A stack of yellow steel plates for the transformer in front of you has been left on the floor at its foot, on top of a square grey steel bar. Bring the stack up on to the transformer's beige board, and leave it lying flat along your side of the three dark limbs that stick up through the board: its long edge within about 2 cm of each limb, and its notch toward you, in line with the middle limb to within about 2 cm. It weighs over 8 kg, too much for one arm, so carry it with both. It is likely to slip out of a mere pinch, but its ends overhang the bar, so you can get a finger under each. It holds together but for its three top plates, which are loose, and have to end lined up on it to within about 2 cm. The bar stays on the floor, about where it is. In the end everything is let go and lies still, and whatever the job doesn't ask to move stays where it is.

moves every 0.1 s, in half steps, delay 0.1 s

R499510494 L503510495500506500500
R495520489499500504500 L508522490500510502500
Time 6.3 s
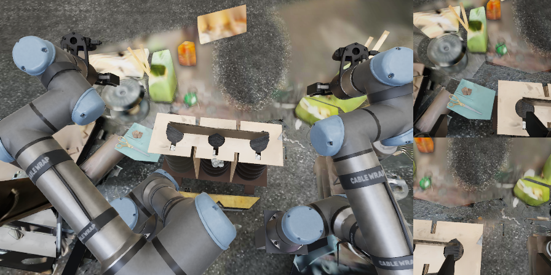C563 R597664377501589546600500497088 L416660385501587549600501497087

R494528485 L511532487499516502500
R492530484500498506500 L513534484499516502500
R492532484500498506500 L513536484499520502500
R491534482500498508500 L514538482499522502500
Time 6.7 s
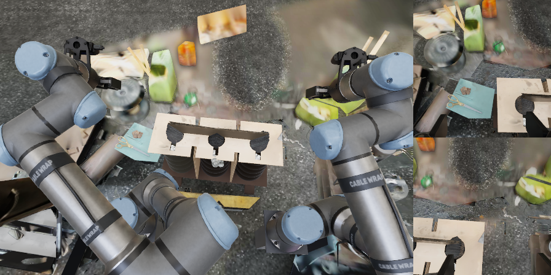C563 R596667375500589546600502497088 L417664384503588548600502491087

R491538480500498508500 L514540482500524502500
R493534481500498508500 L513538484500522502500
R493536481498498509500 L515540484500524502500
R493536481498498509500 L515540484500526502500
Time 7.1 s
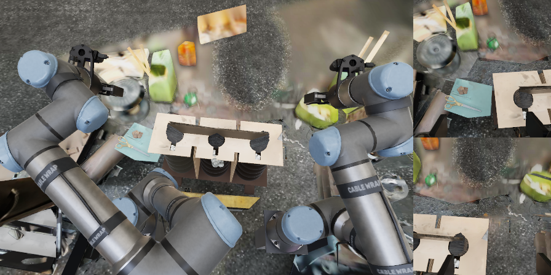C563 R595672372496589545600506498088 L419669382507588548598503480087

R491538480498498509500 L514542482500528502500
R491534482498498509500 L514538482500526502500
R491534482498498509500 L514538482500528502500
R491536482498498509500 L514540482501528504500
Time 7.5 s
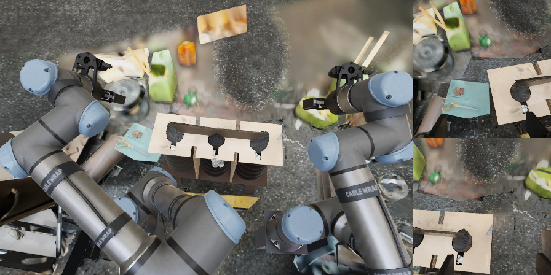C563 R594676370493589544600509499088 L420673380511588547596503471087

R491536480499498511500 L514540482503532503500
R491534482498498509500 L515538484503530503500
R491534480499498511500 L515538484503530503500
R491536480499498511500 L514540482503532503500
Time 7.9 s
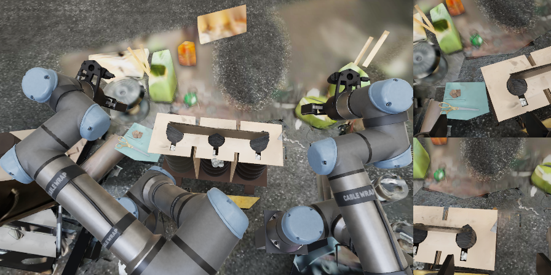C563 R593680368489589543599513500088 L422678378516588546591505459087

R491538480499498511500 L514542482503534503500
R491534482499498511500 L515538484502532501500
R491536482499498511500 L515538484504534501500
R491536480499498511500 L515538484505534503500
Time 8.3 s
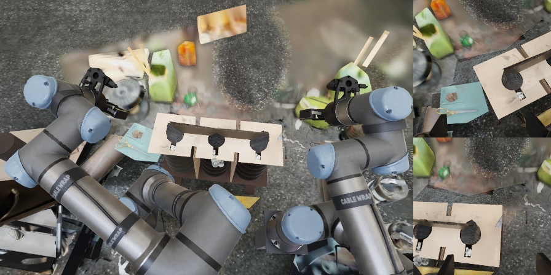C563 R592684366485589543599517500088 L424683376521587544584507447087

R491538480499498513500 L514540482507536502500
R493534481499498511500 L513534484505532503500
R491534482499498511500 L513534484507532502500
R491536480497496513500 L513534484507534502500
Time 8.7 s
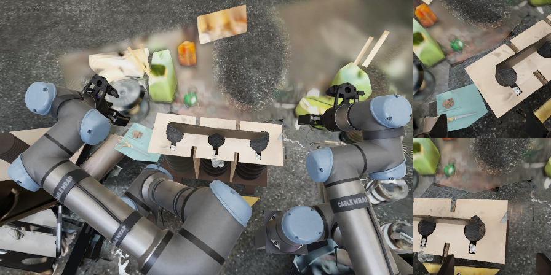C563 R591689363480589542598522501088 L425687374526587543576509435087

R491538480497496513500 L515536484507536502500
R491534482497498511500 L513532484506530500500
R491534482497498513500 L513534484506532500500
R491536482497498513500 L513534484508532500500
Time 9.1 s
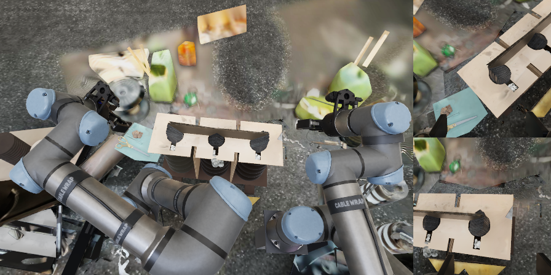C563 R590693361475588540596527502088 L427691372531586541566512426087

R491538480497496513500 L513536484509534502500
R491532482499496513500 L511532487508530500500
R491534482499496513500 L511532487508532500500
R491536480497498513500 L511532487510532500500
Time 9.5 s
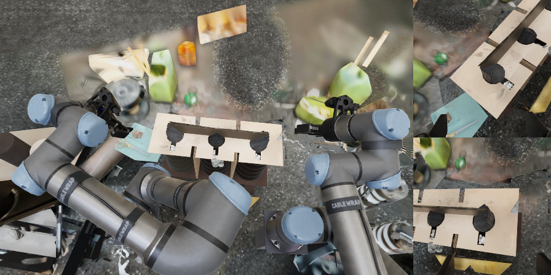C563 R589698359470587539595532503088 L428695370536585539555515418087

R491538480497498513500 L513534484510534500500
R493532481497498513500 L511530487510530500500
R493534481497498513500 L511532487510532500500
R491536482497496513500 L511532487511532501500
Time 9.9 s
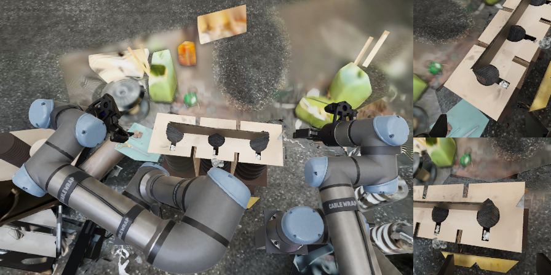C563 R588702356464585538593538503088 L430699368542583537542519411087

R491538480496496516500 L513534484513534501500
R491534482497496513500 L511530487510530500500
R491536482497496513500 L511532485512530499500
R491536482497496513500 L511532485512532499500
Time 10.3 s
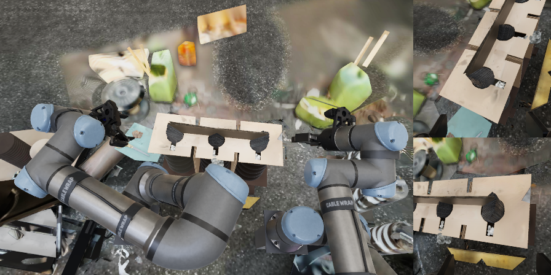C563 R587707354459584536590543504088 L431703366546581535530523407087

R491540482496496516500 L513534484514534499500
R492534484497498513500 L511530487512530499500
R492536484495498514500 L511532487512530499500
R491536482495498514500 L511532485514530499500
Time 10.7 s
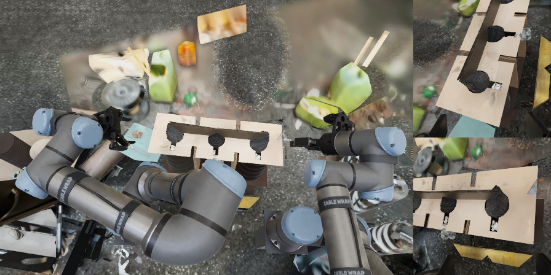C563 R586710352454582534588547505088 L432706365551579534519528406087

R491540482496496516500 L511534485514532499500
R492534484497496513500 L509530485514528499500
R492536484497496513500 L511530485514530497500
R492538484495496514500 L511532485516530496500
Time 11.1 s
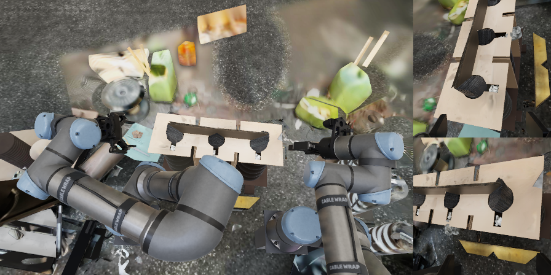C563 R585715350449580532585552505088 L433710363555577532507533406087

R491540482496496516500 L513534484516532496500
R492536484495498514500 L511530487514528497500
R492536484495498514500 L511532487516530498500
R492538484495498514500 L511532487516530498500
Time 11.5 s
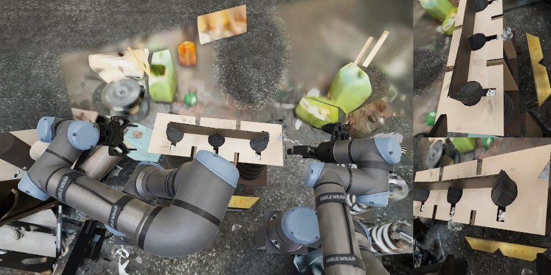C563 R584719347444577530582557505088 L435714361560575529496539408087

R492540484495496514500 L511534485518532498500
R494534485497496513500 L509530487516528496500
R494536485495496514500 L509532487517528496500
R494538485495496514500 L511532487517528496500
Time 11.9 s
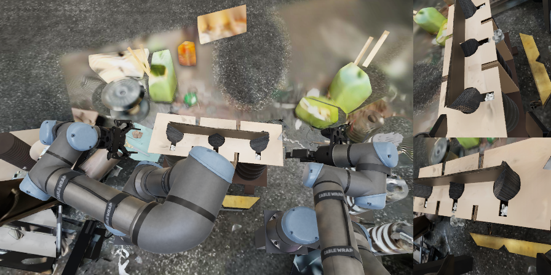C563 R583724345439575527578562505088 L436718360564572526485546412087

R492540484496496516500 L511534485519530495500
R492536485495496514500 L509530487517526496500
R492536485495496514500 L509532487517528496500
R492538485495496514500 L509534487519528495500
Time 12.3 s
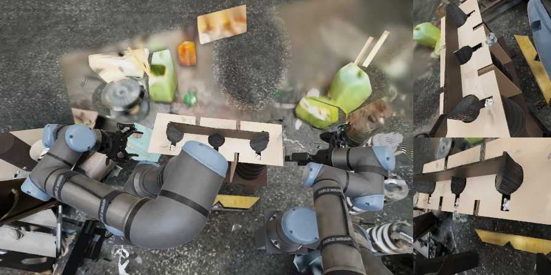C563 R582728344435571525575567505088 L437721358568569524476552418087

R492540485495496514500 L511536485519530495500
R493536487497498511500 L509532487517526496500
R493538487497498513500 L509534487519526495500
R493538487495498514500 L509534487521526495500
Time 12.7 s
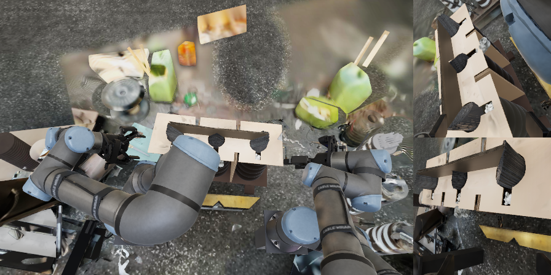C563 R581733342431568522571570505088 L439725357572566521468559426087

R492540485495496514500 L511536485521528493500
R495536487495496512500 L509532487519524493500
R495538487495496512500 L511534487521526493500
R493538487495496514500 L511536487521526493500
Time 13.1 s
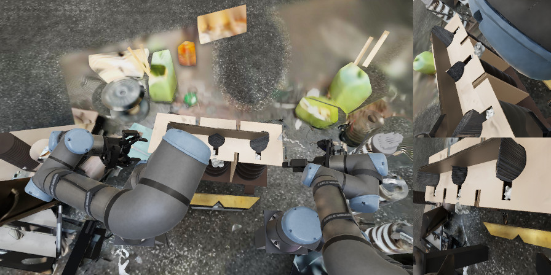C563 R580738340427565520567574504088 L440729355576562518462566435087

R493542487495496514500 L511540485523528492500
R493536489497496511500 L509534487521524493500
R493538489497496511500 L509536487521524493500
R493538487497496511500 L511538487523524492500
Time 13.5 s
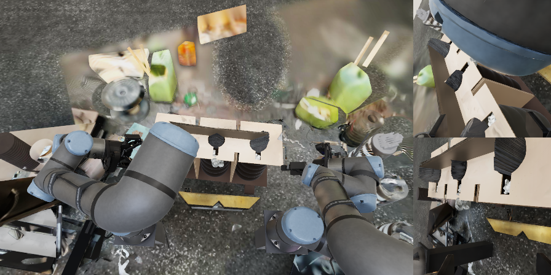C563 R579742339423562517563578504088 L441734354580558515457573446087

R493542487495496514500 L511540485523526492500
R495536489497498511500 L511536487521522493500
R495538489495498512500 L511538487520522491500
R495538489497498511500 L511540487522522490500
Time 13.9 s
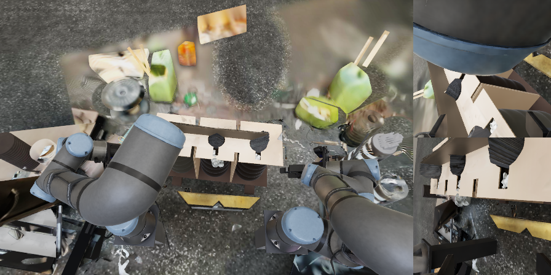C563 R579747337420558515559581503088 L442738352583554512455578457087

R493540489495496512500 L511542485522524490500
R494536491497496511500 L511540485522522490500
R494538491497496511500 L511540485522522490500
R494540491497496511500 L511540487522520490500
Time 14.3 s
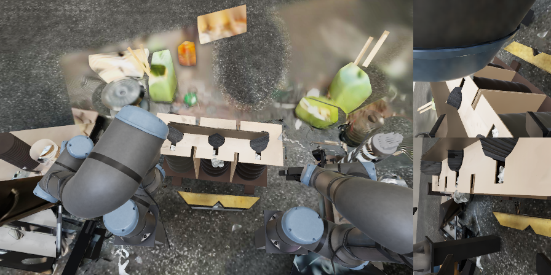C563 R578752336417554513555583502088 L443743350586550509455584469087

R495542489497496511500 L511542487522520490500
R496538491496498509500 L509540487520518491500
R496538491496498509500 L509542487518518489500
R496538493496498509500 L511542487518518489500
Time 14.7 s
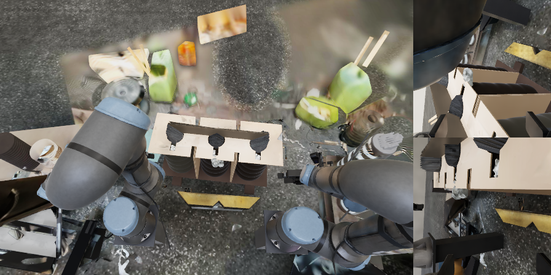C563 R577756335415551511551586502088 L444748349589546507456588480087

R494540491496496509500 L511544487520518489500
R494538493496496509500 L511540487518516489500
R494540493496496509500 L511540487518516489500
R497540495496498509500 L509542487516514490500
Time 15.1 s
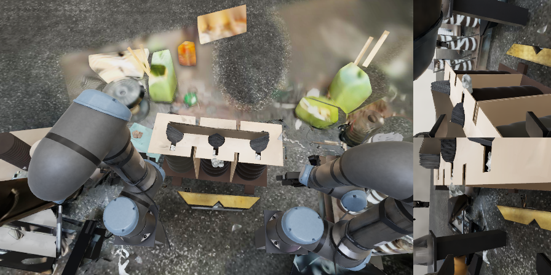C563 R577761334413548509548588501088 L446753348591541504459591490087

R497542495496498509500 L509544487516514490500
R497538495498498507500 L509540487514514490500
R497540495498498507500 L509542487512512491500
R497540495498498507500 L509542487508510490500
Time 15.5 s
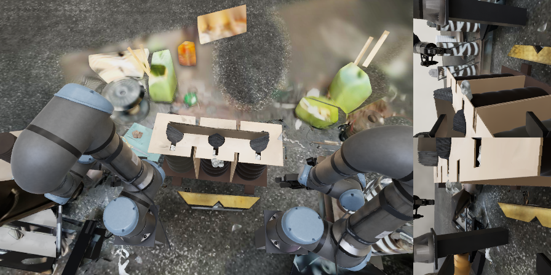C563 R576767333411545507545589500088 L447758346593537500463593499087

R497542495498498507500 L509544487506508490500
R497538495498498507500 L510540489502506491500
R495540495498498507500 L510542489500506492500
R495542495498498507500 L510542489500506492500
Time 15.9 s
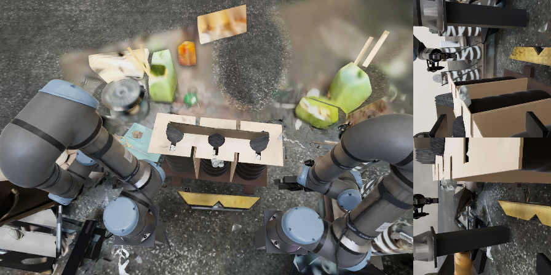C563 R576771332410542506542591499088 L448763345594534499466594501087

R495544495498498507500 L509544487500506492500
R497540497498498507500 L508542490500504492500
R497540497 L508542490499504494500
R497542497 L508544490499504494500
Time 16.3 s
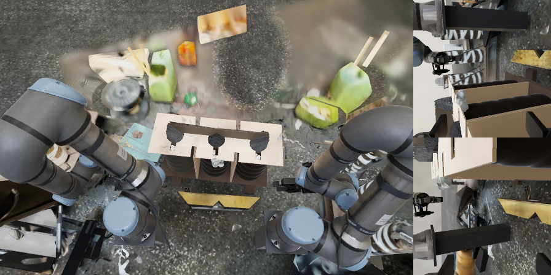C563 R575776331408540504540592498088 L449768343595530496470595502087

R497542497 L508546490499504494500
R497540497 L506542490499504494500
R497540497 L506542490
R495542497 L506544490
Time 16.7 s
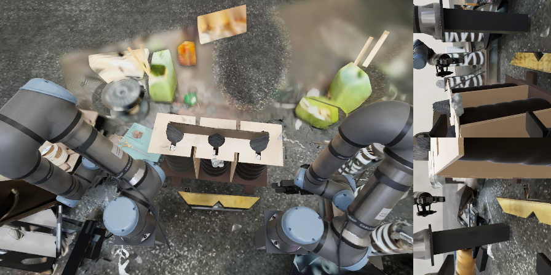C563 R574781331408539504539592498088 L450773342596528495472596501087

R495544497 L508546490
R496540499 L506542492
R498542499 L506544492
R498542499 L506544492
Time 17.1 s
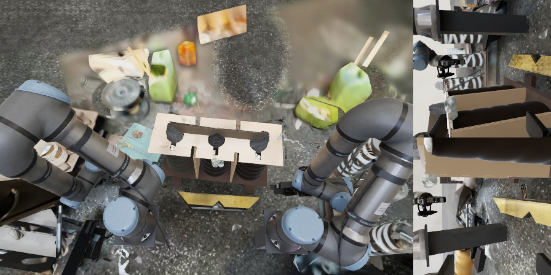C563 R574786330408539504539592498088 L450778341596528494472596502087

R498544499 L508546492
R498540499 L506542492
R496542499 L506542492
R496542499 L506544492
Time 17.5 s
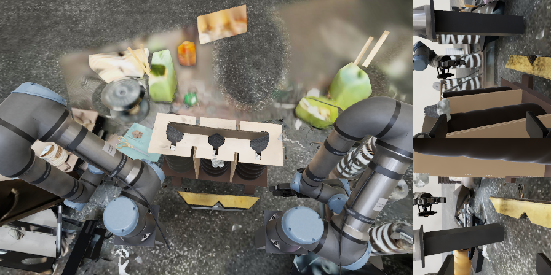C563 R574790330408539504539592498088 L451783340596527494473596501087

R496544499 L506546492
R496540499 L504542493
R498542499 L504544493
R498542499 L504544493
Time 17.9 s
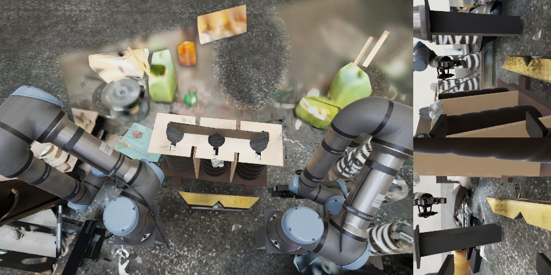C563 R573795330408539504539592498088 L452788339596527494473596501087

R498544499 L504546493
R498542500 L504544493
R496542501 L504544493
R496542501 L504546493
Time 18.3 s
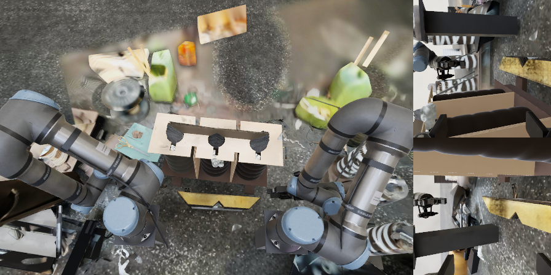C563 R573801329408539504539592498088 L452794338596527494473596501087

R496544499 L504546493
R496542499 L505544495
R498542499 L505544495
R498542499 L505544495
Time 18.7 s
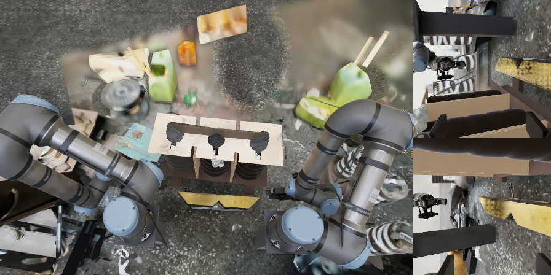C563 R572806329408539504539592498088 L453799338596527494473596501087

R498544499 L504546493
R498540499 L504544493
R496542499 L504544493
R496544499 L504546493
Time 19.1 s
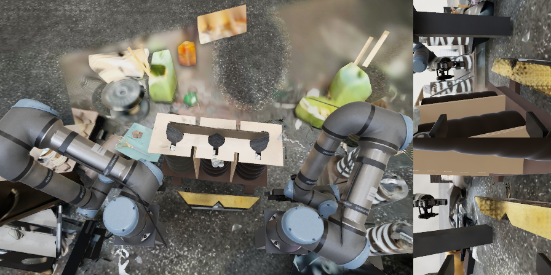C563 R572811329408539504539592498088 L454805337596527494473596501087

R496544499 L505546495
R496542499 L505544495
R498542499 L505544495
R498542499 L505544495
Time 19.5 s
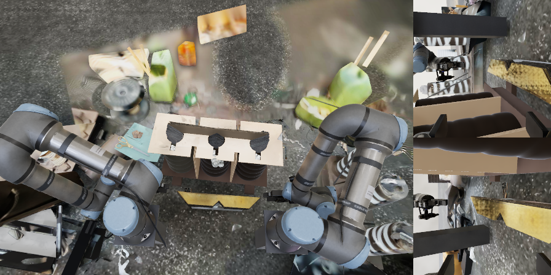C563 R572815329408539504539592498088 L454810336596527494473596501087

R498542500 L505544495
R496540501 L505544495
R496540501 L505542495
R496536499 L505538495
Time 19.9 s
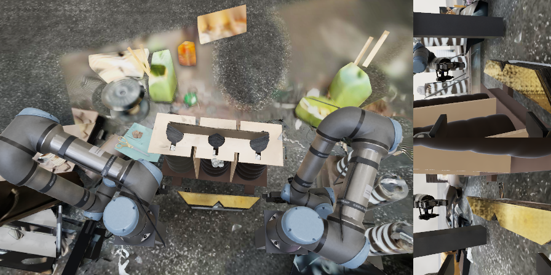C563 R571821329408539504539592498088 L455815336596527494473596501087

R498534499 L505536495
R498530499 L503532495
R498528500 L503530495
R498526500 L503526495
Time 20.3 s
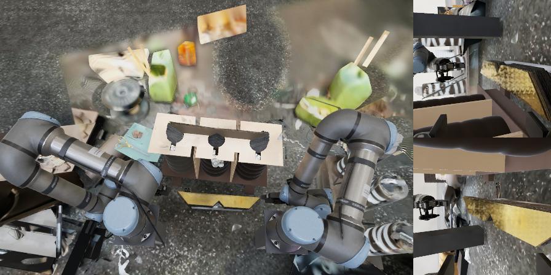C563 R571824328408539504539592498088 L455819335596527494473596501087

R498522500 L501522496
R498520500 L501520498
R498518500 L501518498
R498516500 L501518498
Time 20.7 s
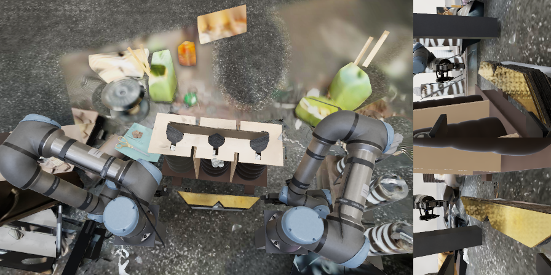C563 R571827328408539504539592498088 L455822335596527494473596501087

R500514500 L501516498
R500514500 L501516498
R500512500 L501514498
R500512500 L501512498
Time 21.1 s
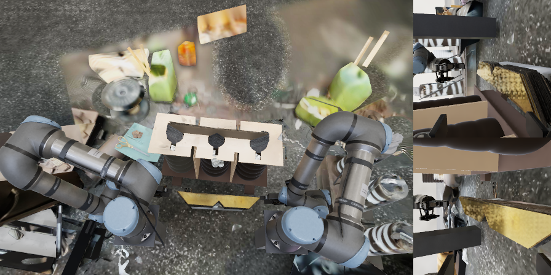C563 R571828328408539504539592498088 L456823334596527494473596501087

R500512500 L501512498
R500510500 L502510500
R498510500 L502510500
R498510500 L502510500
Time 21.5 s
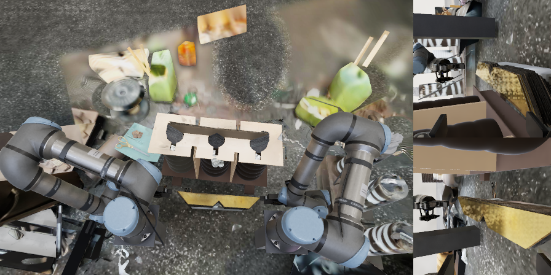C563 R571829328408539504539592498088 L456824334596527494473596501087

R498510500 L500510500
R498508500 L500510498
R500508500 L500510498
R500508500 L501510498
